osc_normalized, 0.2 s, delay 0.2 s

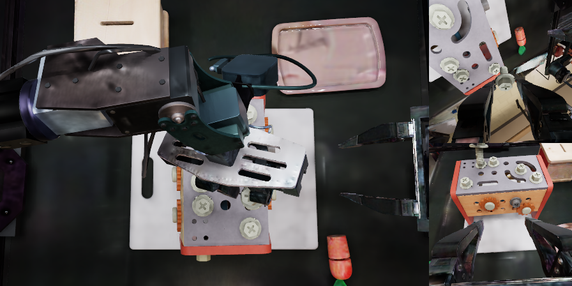R 22 -174 211, 0 85 -52, 100 0 0, 60. L -8 -35 259, -32 -33 -89, -22 -88 41, 30. Camera 1 4 698, 12 1 -99, 0 -100 -1

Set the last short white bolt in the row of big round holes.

[0.000, 0.000, 0.000, 0.000, 0.000, 0.000, -1.00, 0.075, 0.104, -0.041, 0.178, -0.026, 0.097, 1.00]
